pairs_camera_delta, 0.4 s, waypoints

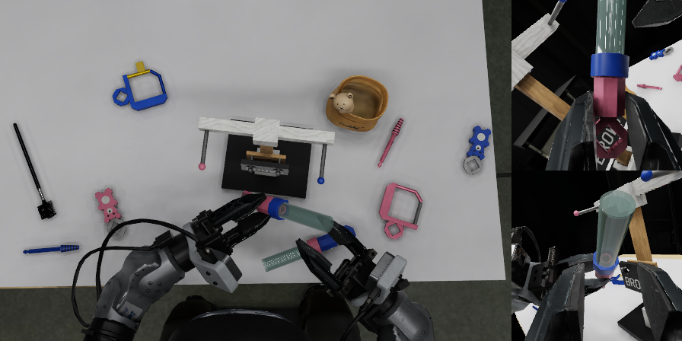R 74 80 853, -70 -70 -13, 61 -68 40, 37. L 9 47 882, 86 -50 -1, 41 70 58, 22. Camera 1028, 0 -18 -98

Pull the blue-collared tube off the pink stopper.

R: position x=-11 y=-11 z=-2 rotation rx=+1.1 ry=-1.7 rz=-0.8 grip=-1 | L: position x=+0 y=+0 z=+0 rotation rx=+0.0 ry=+0.2 rz=+0.1 grip=-22
